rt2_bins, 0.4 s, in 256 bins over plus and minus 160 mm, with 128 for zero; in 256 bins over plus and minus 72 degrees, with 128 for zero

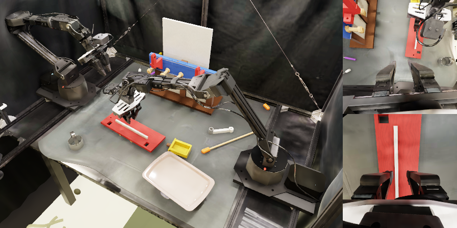R -55 84 75, 4 12 -99, 99 -11 2, 25. L 32 261 207, 5 -57 -82, -99 -11 2, 30. Camera -682 -461 855, 64 36 -68, 49 -87 0

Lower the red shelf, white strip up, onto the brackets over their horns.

0 128 128 128 128 128 128 147 128 128 128 128 128 128 125
